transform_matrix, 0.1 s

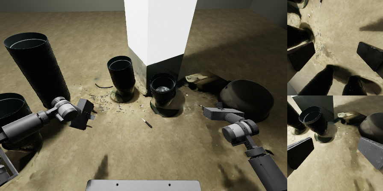R 630 -397 448, 76 0 -65, -3 -100 -4, 86. L 610 324 359, 32 -13 -94, -92 22 -34, 86. Base. Head 0 48. Camera 151 -1 1102, 67 0 -75, 0 -100 0
right matrix: 0.646 -0.033 0.762 0.630 -0.049 -0.999 -0.002 -0.397 0.761 -0.037 -0.647 0.448; gripper: 0.086
left matrix: -0.246 -0.916 0.316 0.610 -0.968 0.216 -0.128 0.324 0.049 -0.337 -0.940 0.359; gripper: 0.086
base: 0.000 0.000 0.000
head: 0.000 0.846

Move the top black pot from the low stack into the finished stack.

right matrix: 0.646 -0.034 0.762 0.630 -0.050 -0.999 -0.002 -0.397 0.761 -0.037 -0.647 0.448
left matrix: -0.246 -0.916 0.316 0.610 -0.968 0.216 -0.128 0.324 0.049 -0.337 -0.940 0.360
base: 0.010 -0.001 -0.018
